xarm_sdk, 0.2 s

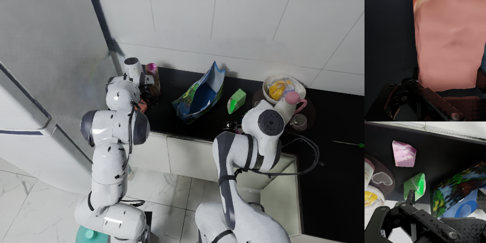R 349 -266 312, 49 0 -87, -3 100 -1, 88. L 677 213 15, 1 -1 -100, 53 85 0, 75. Camera -121 -50 1087, 53 2 -85, 2 -100 -1
right.set_servo_cartesian([348.7, -266.5, 311.8, -179.2, 29.6, -178.0])
right.set_gripper_position(850)
left.set_servo_cartesian([677.4, 212.8, 14.9, -179.8, 0.9, 147.7])
left.set_gripper_position(728)

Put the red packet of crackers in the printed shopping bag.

left.set_servo_cartesian([678.3, 212.6, 15.0, -179.9, 1.0, 147.7])
left.set_gripper_position(686)
